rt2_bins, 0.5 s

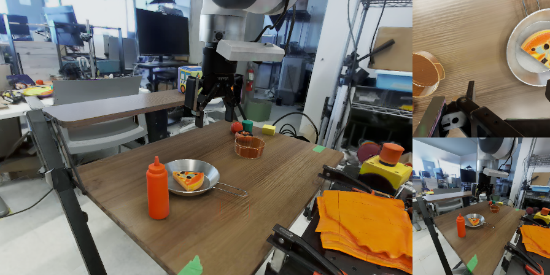R 580 28 121, 0 1 -100, 20 98 1, 83. Camera 262 423 293, 61 -70 -38, -74 -67 6

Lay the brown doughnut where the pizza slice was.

0 138 81 120 128 128 128 16
